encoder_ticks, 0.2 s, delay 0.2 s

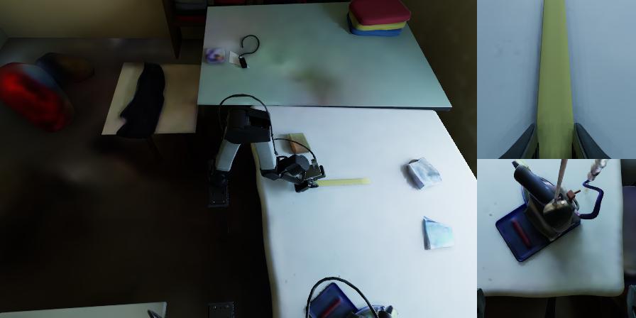R joints -12 77 99 -84 -7 -11, 274 -306 319, 49 2 -87, 2 -100 -1, 98. L joints -7 104 26 42 -5 -5, 392 238 17, 82 -1 -57, 0 -100 2, 25. Camera 55 -208 967, 3 52 -85, 100 -6 0
1914,2919,3174,1090,1970,1922,98,1968,3227,2349,2530,1989,1990,25

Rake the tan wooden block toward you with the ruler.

1914,2919,3174,1090,1970,1922,98,1969,3267,2334,2600,1964,1989,0
